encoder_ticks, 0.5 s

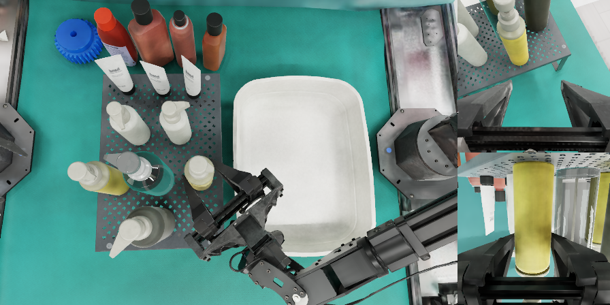R joints 33 19 10 -79 76 -63, -74 9 219, 73 63 -27, -65 76 1, 40. L joints -21 -59 48 0 54 -1, -78 262 278, -26 -69 -68, -94 34 1, 57. Camera -127 -8 691, 18 -5 -98, 0 -100 5
2418,2260,2166,1145,2911,1332,40,1811,1377,2589,2046,2660,2036,57

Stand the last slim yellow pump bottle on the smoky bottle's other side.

2418,2260,2168,1146,2910,1330,57,1811,1377,2589,2046,2660,2036,57
